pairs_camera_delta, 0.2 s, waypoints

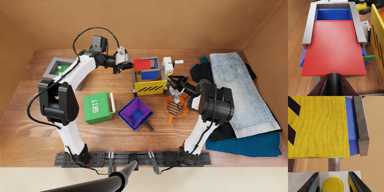R 146 -95 798, -83 -50 25, 1 -46 -89, 31. L -72 -164 766, 84 5 54, 7 98 -21, 15. Camera 805, 0 -46 -89

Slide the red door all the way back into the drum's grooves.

R: position x=+0 y=+0 z=+0 grip=+1 | L: position x=+2 y=-4 z=+13 rotation rx=-0.9 ry=-2.4 rz=-1.1 grip=-15
